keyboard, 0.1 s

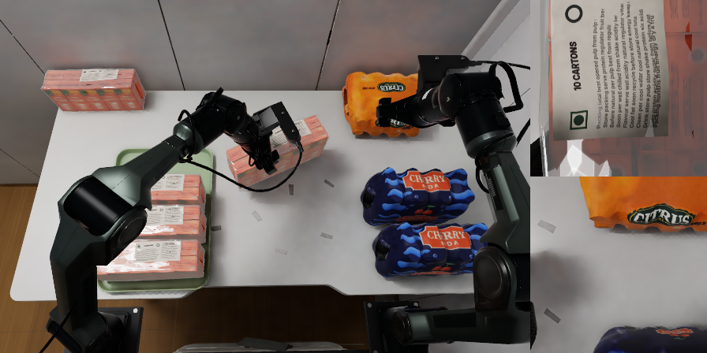R 306 601 405, 0 90 43, 100 -1 1, 100. L 22 712 382, 37 91 17, 42 0 -91, 69. Camera 862, 2 92 40, 100 -2 0

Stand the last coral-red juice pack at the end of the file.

R> x1 L> x41
